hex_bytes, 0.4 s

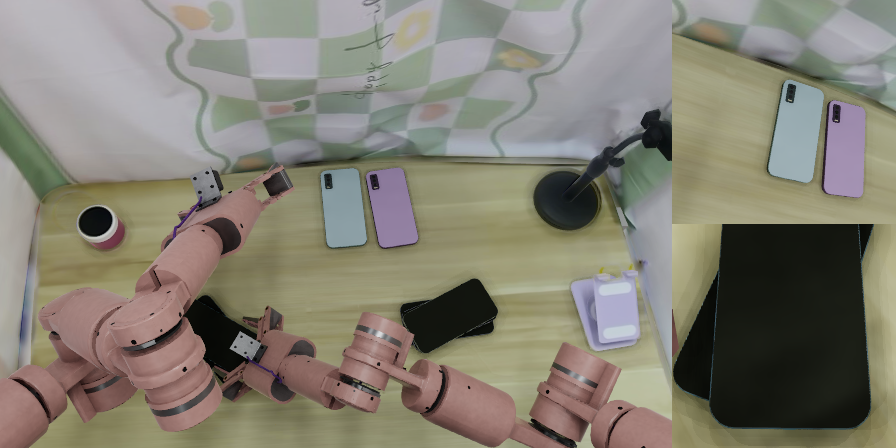R -161 962 156, -56 78 30, 48 0 88, 79. L -111 714 320, 11 73 68, 89 -38 26, 80. Camera 1015, 0 94 35, 100 0 0

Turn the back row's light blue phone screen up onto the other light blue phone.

85E7FD40A80080F7F900C80080080080080080000C
